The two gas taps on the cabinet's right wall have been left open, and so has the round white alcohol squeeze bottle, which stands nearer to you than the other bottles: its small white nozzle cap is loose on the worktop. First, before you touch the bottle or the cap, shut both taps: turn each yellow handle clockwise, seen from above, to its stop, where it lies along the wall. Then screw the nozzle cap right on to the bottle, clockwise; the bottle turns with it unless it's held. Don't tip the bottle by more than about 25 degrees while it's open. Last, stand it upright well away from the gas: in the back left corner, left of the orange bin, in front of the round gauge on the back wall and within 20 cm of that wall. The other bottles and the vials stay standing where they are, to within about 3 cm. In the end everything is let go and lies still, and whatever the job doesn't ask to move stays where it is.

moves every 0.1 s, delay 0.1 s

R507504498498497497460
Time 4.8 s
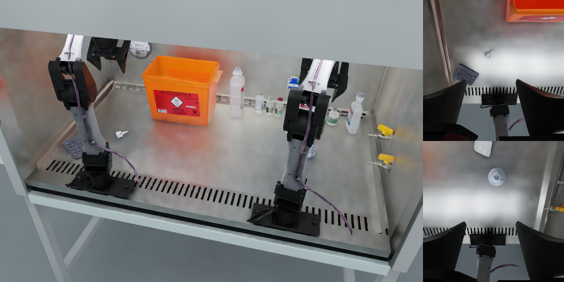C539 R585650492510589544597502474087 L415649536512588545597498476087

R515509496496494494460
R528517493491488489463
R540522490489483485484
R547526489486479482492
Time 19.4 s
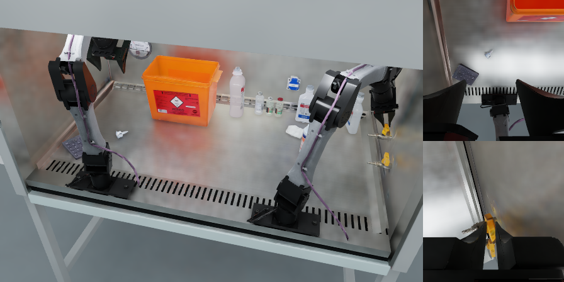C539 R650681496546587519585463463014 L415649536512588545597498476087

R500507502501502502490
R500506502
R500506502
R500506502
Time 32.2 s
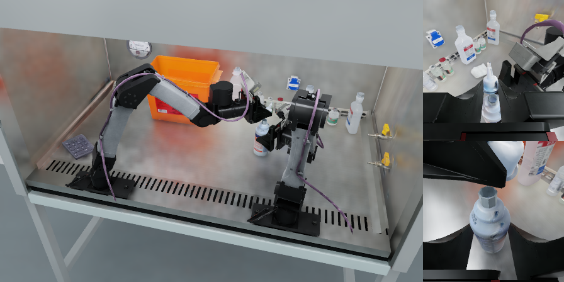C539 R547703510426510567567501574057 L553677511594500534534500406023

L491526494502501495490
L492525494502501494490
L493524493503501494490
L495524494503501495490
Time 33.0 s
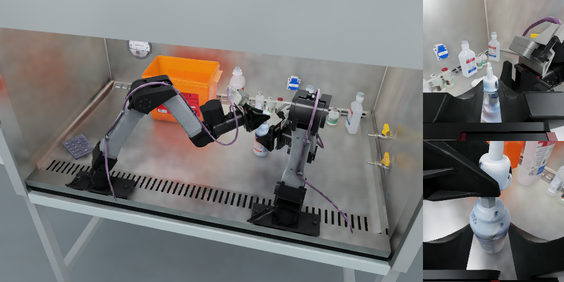C539 R547703510426510567567501574057 L551680511591475533535500406023

L496514494499501503490
L496514494499501504490
L496514494499501504490
L497512495499501503490
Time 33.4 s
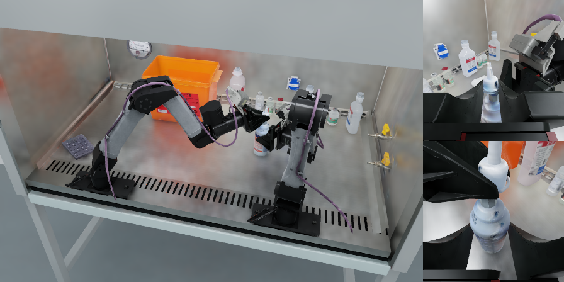C539 R547703510426510567567501574057 L551681511591475533535500406023

L498511496499501503490
L498510497499501503490
L499510498499501503490
L499509498499501503490
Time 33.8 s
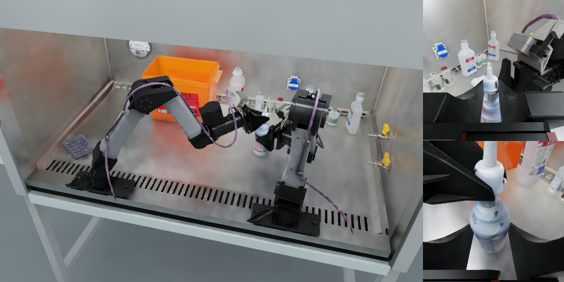C539 R547703510426510567567501574057 L550681510591475533534500406023

L499508498
L499507498
L500503500
R502500500 L501494501
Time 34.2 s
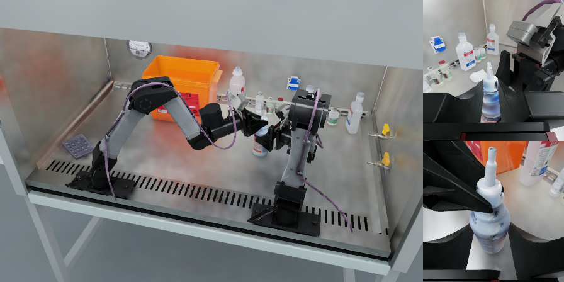C539 R546703510425509566566501575057 L550685510592479533534501406023

L501494501
L501494501
L501495501
L501495501
L501495501
L501495501
L501495501
L501495501
R501500500500501500514 L500498500500500499540
R501500500500501500513 L500500500500500500540
R501500500500501500510 L492502497498498505540
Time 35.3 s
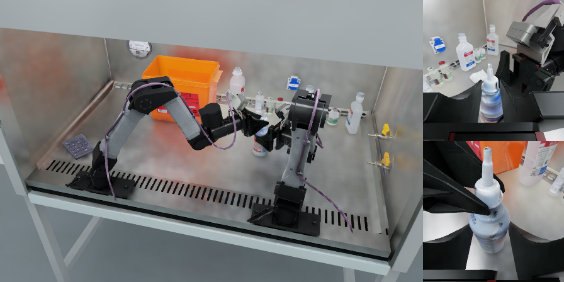C539 R547703510426510567567501574064 L550685510592479533534501406046

L484505495497497509516
R498500498 L469504489494493514512
R498499499 L460496482492490517505
R499492499499497495500 L470505476492482514500
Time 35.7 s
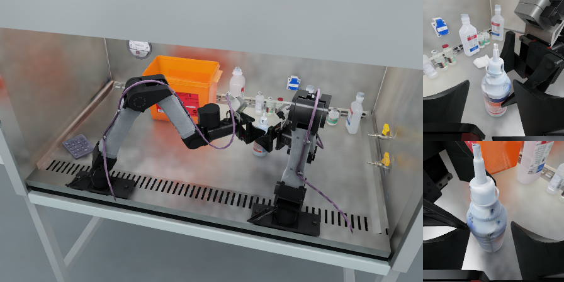C539 R547703510427510568568502573069 L543692509592496539539501408076

R500485498496496491500 L483515474493475509500
R504464503499493479500 L494533482495467506500
R507451509503490469500 L499540495496461504500
R508452514507486461500 L506539512498463501500
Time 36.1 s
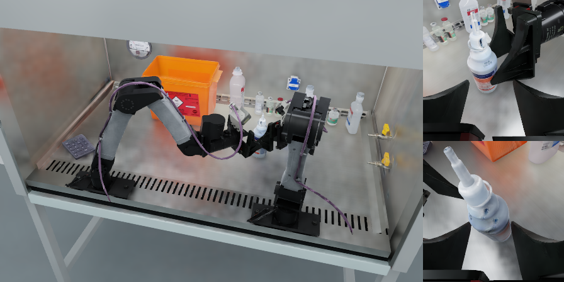C539 R546702505426529560567522571069 L540700497583512555555502416077

R508462517507484458500 L508529523500468498500
R508477515502485458500 L510516532501476495500
R508485514497486459500 L512510533502484495500
R509493512492487461500 L511506529502489495500
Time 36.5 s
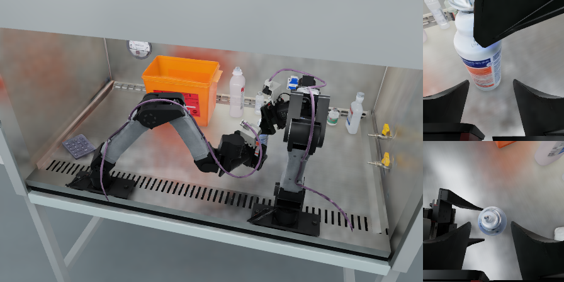C539 R546690506433558545558505581069 L545713500566513574574504433077

R510495510490488462500 L510504528502492496500
R510495509489489462500 L507502523502494498500
R509495509488490463500 L506500517502496499500
R509494508487490463500 L504496512502497499500
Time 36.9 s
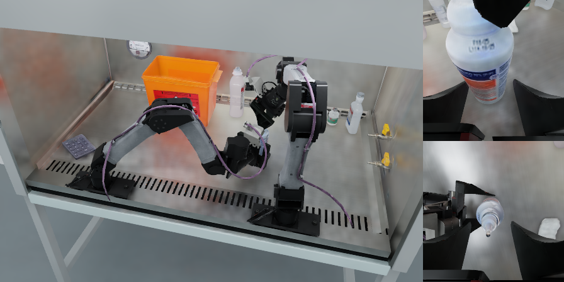C539 R546688507454585525547499588069 L548717507561510578579501438077

R509494508487491464500 L502494509502497499500
R508494508489492468500 L501493508502497499500
R508494508491493473500 L501494508501497499500
R507494506494496480500 L501494508
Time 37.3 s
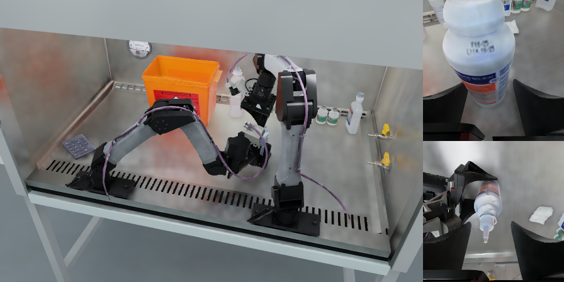C539 R546687508485599505536501593069 L549717507561509579579501438077

R505494506497497485500 L500495508
R503495504499498491500 L499496507
R500496503500498495500 L499499505
R499497502500499497500 L500499502
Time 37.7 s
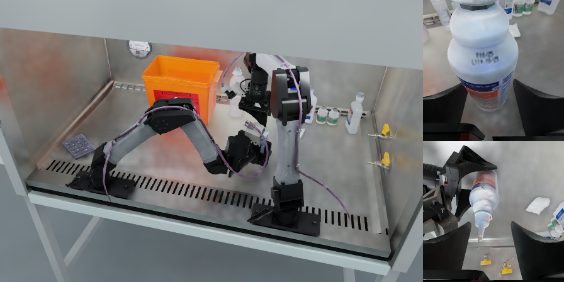C539 R548686509499600500534500594069 L549716509560508580580501440077

R497497501
R497498501
R496498501
R497499501
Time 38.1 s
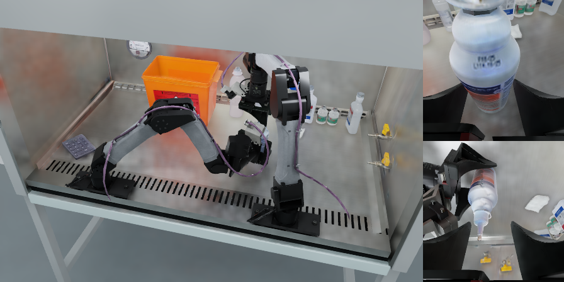C539 R548686509501600501534499594069 L549716509559508580581501441077

R498499500
hold
hold
hold
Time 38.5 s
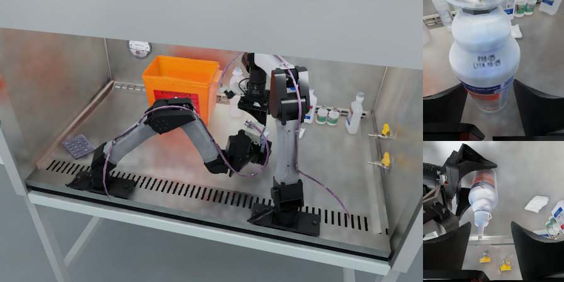C539 R548686509501600500533499594069 L549716509559508580581501441077

hold
R497502495499500500471 L497500497500501500483
R493504491499500500471 L494500493500501500483
R493505489499500500484 L493501493500501500490
R495505488 L491501494
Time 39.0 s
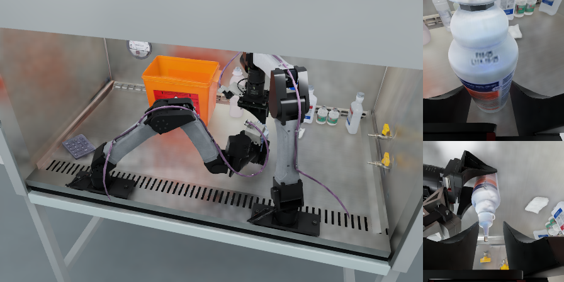C539 R546686508501600500533500594041 L549716509559508580581501441061

R499502490 L492499494
R500499493 L494498494
R501498495 L495498494
R501498495 L495497494
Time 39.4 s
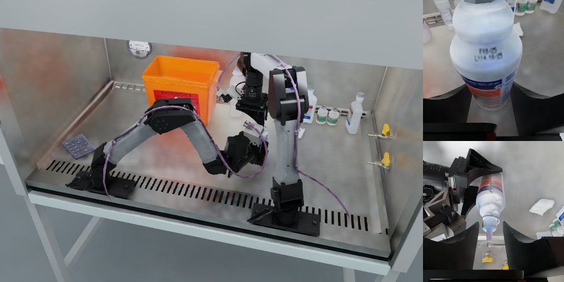C539 R545688506502600497533502594041 L548717509559509580581501441061

R501498495 L495497494
R501497496 L495497494
R501496497 L496495496
R500498499 L499492498
